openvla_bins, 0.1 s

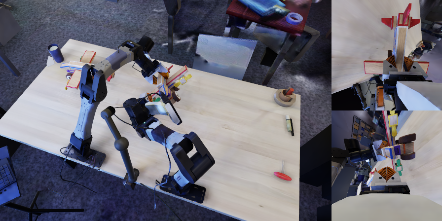R -85 -64 1043, 13 -59 80, 47 74 48, 0. L -16 -158 1152, 60 48 64, 77 -56 -31, 31. Camera 1037, 0 -53 -85

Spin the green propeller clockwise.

128 129 129 128 128 128 0 128 128 128 128 128 128 0
